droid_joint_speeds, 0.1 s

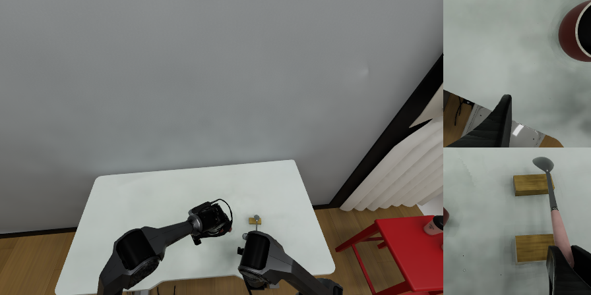R joints 63 136 -29 72 -49 10, 239 -168 68, 70 -19 -69, -23 -97 3, 12. L joints -53 123 -82 16 58 -87, 268 20 170, 16 15 -98, 41 -91 -7, 98. Camera -45 -29 1039, 65 -3 -76, -8 -100 -3

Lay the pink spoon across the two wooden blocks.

[-0.01, 0.00, -0.02, 0.01, 0.01, -0.07, 1.00, 0.25, 0.79, -1.10, -0.13, 0.17, -0.29, 0.00]
